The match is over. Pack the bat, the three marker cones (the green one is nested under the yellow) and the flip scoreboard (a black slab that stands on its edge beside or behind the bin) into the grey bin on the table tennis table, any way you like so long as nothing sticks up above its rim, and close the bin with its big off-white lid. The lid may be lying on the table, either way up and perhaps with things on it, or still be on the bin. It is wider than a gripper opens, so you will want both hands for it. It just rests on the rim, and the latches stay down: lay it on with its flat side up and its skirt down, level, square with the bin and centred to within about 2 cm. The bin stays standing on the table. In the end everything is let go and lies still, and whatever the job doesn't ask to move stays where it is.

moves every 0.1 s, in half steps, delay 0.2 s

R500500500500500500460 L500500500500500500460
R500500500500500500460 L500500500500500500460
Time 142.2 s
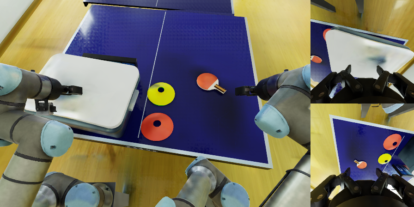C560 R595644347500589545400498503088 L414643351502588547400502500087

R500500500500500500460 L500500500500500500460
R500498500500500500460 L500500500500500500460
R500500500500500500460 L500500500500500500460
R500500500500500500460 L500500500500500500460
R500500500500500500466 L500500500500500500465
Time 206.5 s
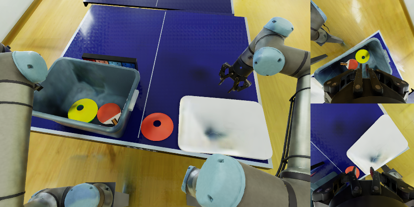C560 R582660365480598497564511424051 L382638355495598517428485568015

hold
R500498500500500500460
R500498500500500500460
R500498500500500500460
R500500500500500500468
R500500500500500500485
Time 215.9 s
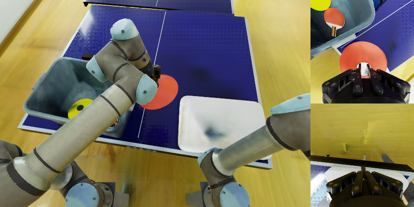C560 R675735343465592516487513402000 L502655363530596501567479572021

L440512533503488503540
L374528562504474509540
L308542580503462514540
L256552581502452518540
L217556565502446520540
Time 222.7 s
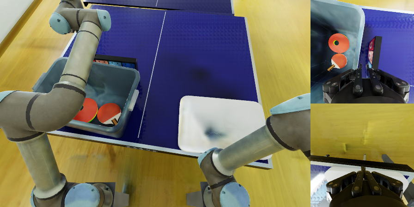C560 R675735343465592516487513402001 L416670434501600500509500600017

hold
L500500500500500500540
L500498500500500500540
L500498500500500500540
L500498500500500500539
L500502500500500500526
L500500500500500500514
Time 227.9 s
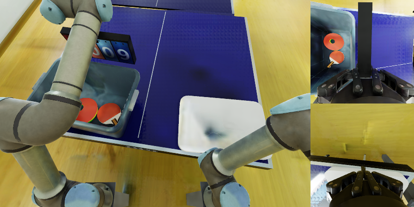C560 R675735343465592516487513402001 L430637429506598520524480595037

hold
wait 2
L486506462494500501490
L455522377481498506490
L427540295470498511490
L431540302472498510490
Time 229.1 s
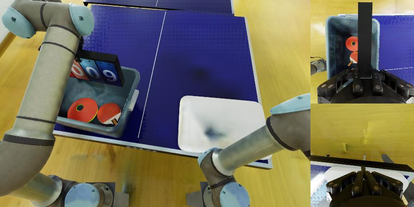C560 R675735343465592516487513402001 L418636393501600506524494597037

hold
L500518508
L500564529
L497630552496500501490
L493690561494500501490
L489726553492500502490
L485736536494500501490
L483720516494500501490
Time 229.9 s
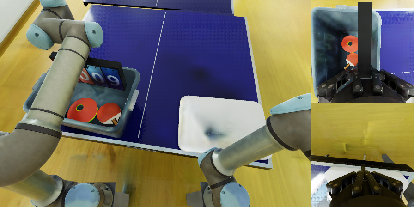C560 R675735343465592516487513402001 L418665403500600504524496597037

L482682500494500501490
L488620492
L493554495
L500514498
hold
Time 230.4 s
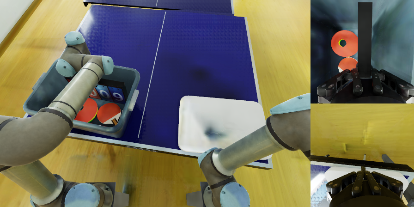C560 R675735343465592516487513402001 L415700404500600500524500597037

hold
hold
L500500500500500500518
L500500500500500500518
L500500500500500500518
L500500500500500500514
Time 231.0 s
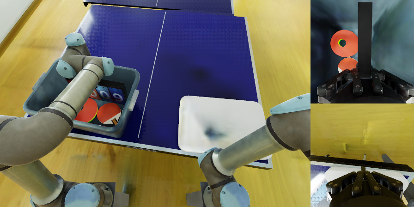C560 R675735343465592516487513402001 L414701404500600500524500597042

hold
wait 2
L505470497500494500500
L515412493502480502500
L520384490504476501500
L513420493504484501500
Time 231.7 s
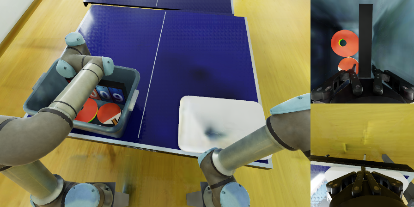C560 R675735343465592516487513402001 L415696404499600500520500598056

L503476495
hold
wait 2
L522494499
L585480494507502496500
L668462482514502489500
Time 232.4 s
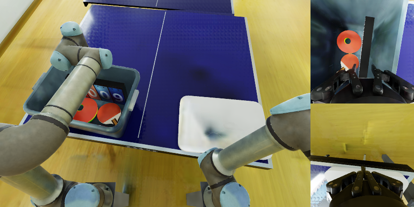C560 R675735343465592516487513402001 L417686403499600502513498599056

L739446461521506481500
L772438432521506475500
L774436403519508473500
L746438388514508470500
L694450393507508476500
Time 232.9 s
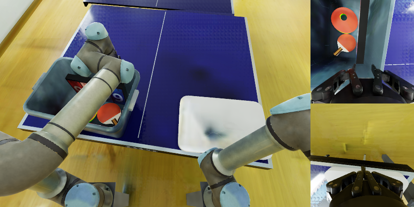C560 R675735343465592516487513402001 L467675392513598515515483597056

L623468423504506483500
L553486462500502492500
L512498489
L500500500
hold
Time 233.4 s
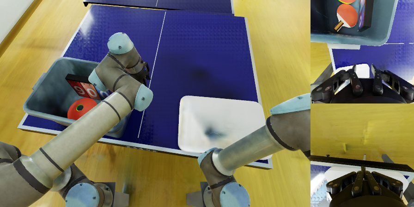C560 R675735343465592516487513402001 L493668377525595518517477596056

hold
L500500500500500500460
L500500500500500500460
L500500500500500500460
L500500500500500500460
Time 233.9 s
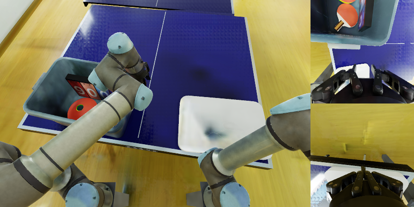C560 R675735343465592516487513402001 L493668377526595518517477596039

L500500500500500500476
L500500500500500500484
hold
hold
hold
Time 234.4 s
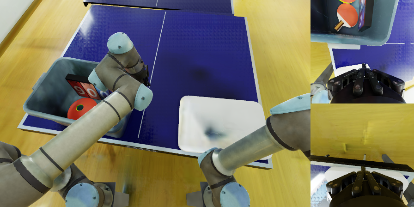C560 R675735343465592516487513402001 L493668377526595518517477596000

L509510502
L534540505500500498500
L567584506497498497500
L596630500495498495500
L612660488492498493500
L617680473492500491500
L611688456490498492500
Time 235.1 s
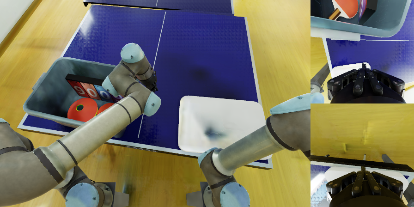C560 R675735343465592516487513402001 L508687378528595516515479597000

L598684442490498492500
L580670434491498494500
L559644432492500493500
L541610442493500495500
L522570460
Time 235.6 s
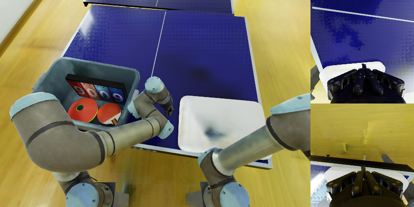C560 R675735343465592516487513402001 L529726366534593510513485598000

L508532482
L501510494
hold
hold
hold
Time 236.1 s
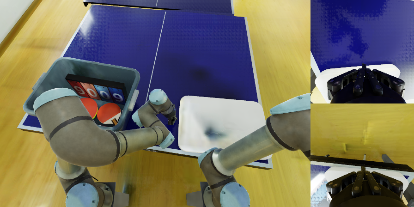C560 R675735343465592516487513402001 L532735361535593508512487598000

R496504501 L503504497
R492508502 L508508498
R490512502 L510510498
R490512502 L508510500
R490510502 L508508500
R490510502 L508506500
R491508504 L508504500
R493508504 L508504500
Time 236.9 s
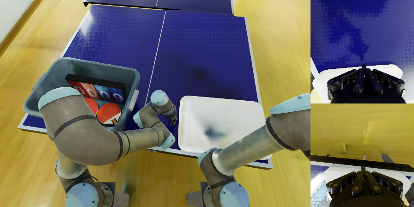C560 R673737343465592516487513402001 L534737361535593508512487598000

R492508502 L508504500
R494508501 L506504501
R494508501 L506504501
R494506501 L506504501
R494506501 L506502501
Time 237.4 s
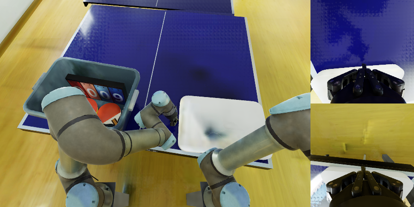C560 R672738344465592516487513402001 L535739360535593508512487598000

R494506501 L504502501
R497506503 L504502501
R494506501 L506502501
R494506501 L506502501
R494506501 L506502501
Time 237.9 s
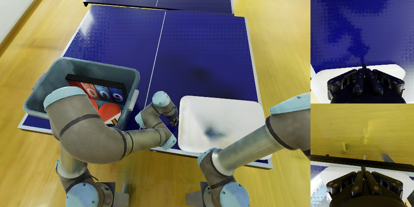C560 R671739344465592516487513402001 L536739360535593508512487598000

R494506501 L506502499
R492506502 L506502499
R492506502 L508502498
R492506502 L506500499
R492504500 L506498499
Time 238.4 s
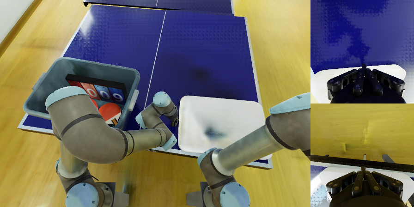C560 R671740344466593517487513402001 L536740361535593508512487598000

R492504500 L506496499
R492504500 L506496499
R492504500 L506496499
R492504500 L506496499
R492502500 L506496499
R492502500 L506496499
R492504500 L506496499
R492504500 L506496499
R492504500 L506496499
R492502500 L506496499
R492502500 L506496499
R492496500 L506490499
R492488500 L506482499
R492476502 L506470499
R494470501 L508460500
R494466501 L508458500
R494476501 L508468498
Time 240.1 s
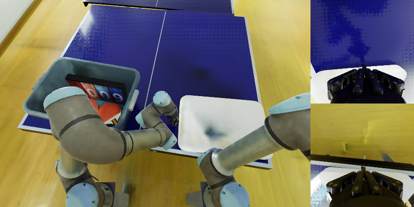C560 R671737344466592516487513402001 L536737360534594508512487598000

R494488501 L508480498
R494498501 L508490498
R492500502 L508492500
R492500502 L506492501
R492500502 L506492501
